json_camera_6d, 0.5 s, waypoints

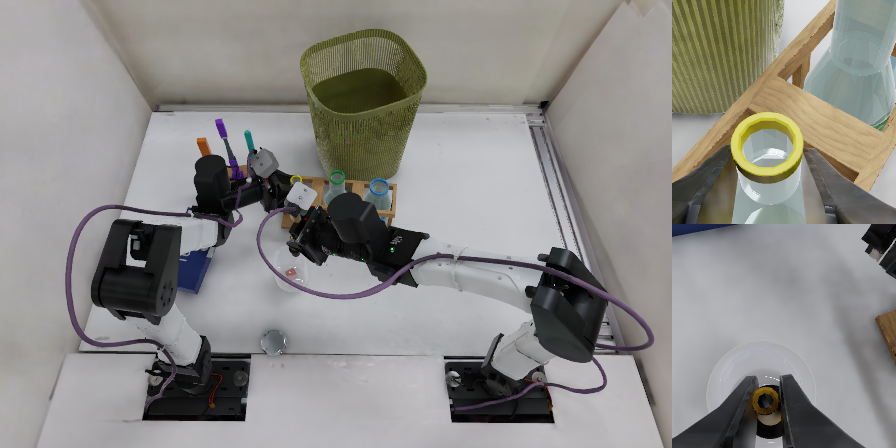R -86 31 843, -84 -15 52, 42 -79 45, 11. L -91 -89 968, 88 -36 33, 47 76 -44, 26. Camera 940, -1 -50 -87
{"right": {"position": [-0.086, 0.031, 0.843], "rotation": [-0.347, -0.593, -0.727, 0.416, -0.792, 0.447], "gripper": 0.011}, "left": {"position": [-0.091, -0.089, 0.968], "rotation": [0.090, -0.542, -0.836, 0.474, 0.761, -0.442], "gripper": 0.026}}

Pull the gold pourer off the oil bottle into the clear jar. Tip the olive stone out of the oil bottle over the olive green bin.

{"right": {"position": [-0.086, 0.031, 0.827], "rotation": [-0.295, -0.589, -0.753, 0.429, -0.785, 0.446], "gripper": 0.000}, "left": {"position": [-0.090, -0.089, 0.967], "rotation": [0.094, -0.548, -0.831, 0.478, 0.757, -0.446], "gripper": 0.007}}
